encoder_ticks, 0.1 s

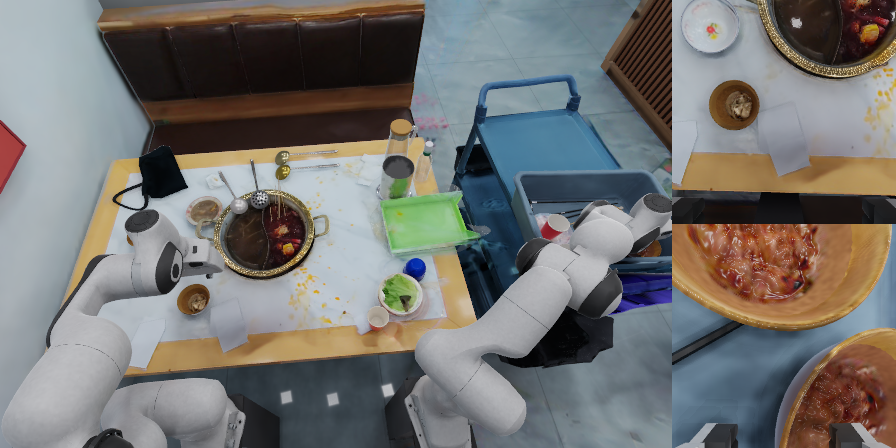R joints -50 60 -15 -65 7 140 -16, 397 -1052 168, 3 -32 -95, 0 -95 32, 46. L joints 0 -38 0 -159 -1 121 44, 327 329 356, 0 -2 -100, 2 -100 2, 78. Camera -124 -48 1258, 54 -3 -84, -8 -100 -2
1478,2728,1874,1308,2124,3645,1868,46,2047,1611,2050,233,2038,3424,2551,78

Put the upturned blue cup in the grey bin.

1483,2691,1871,1282,2121,3627,1865,46,2047,1611,2050,233,2038,3424,2551,78
